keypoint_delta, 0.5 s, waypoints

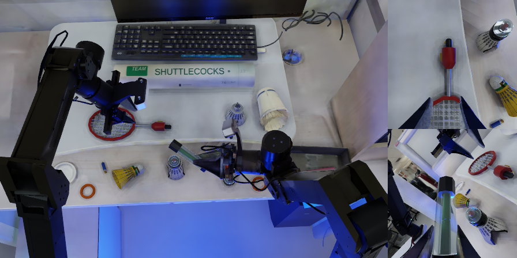R 8 780 292, -99 9 8, 12 72 68, 26. L -162 786 418, 50 87 -1, -4 1 -100, 33. Camera 909, 0 90 43, 100 1 0

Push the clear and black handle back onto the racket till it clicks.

R500500500503518517497481481 L501502498503497492504499501
